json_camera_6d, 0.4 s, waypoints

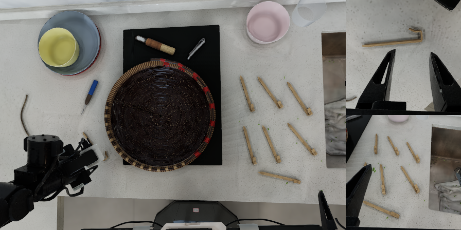R 353 162 459, -8 -91 40, 98 -14 -12, 101. L -230 124 646, 25 -11 96, 50 87 -3, 39. Camera 706, -10 -5 -99
{"right": {"position": [0.353, 0.162, 0.459], "rotation": [-0.167, -0.381, -0.909, 0.983, -0.141, -0.122], "gripper": 0.101}, "left": {"position": [-0.230, 0.124, 0.646], "rotation": [0.831, -0.487, -0.269, 0.499, 0.866, -0.028], "gripper": 0.039}}

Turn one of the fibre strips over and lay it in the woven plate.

{"right": {"position": [0.353, 0.162, 0.459], "rotation": [-0.167, -0.381, -0.909, 0.983, -0.141, -0.122], "gripper": 0.101}, "left": {"position": [-0.210, 0.123, 0.713], "rotation": [0.893, -0.385, -0.233, 0.373, 0.923, -0.094], "gripper": 0.039}}
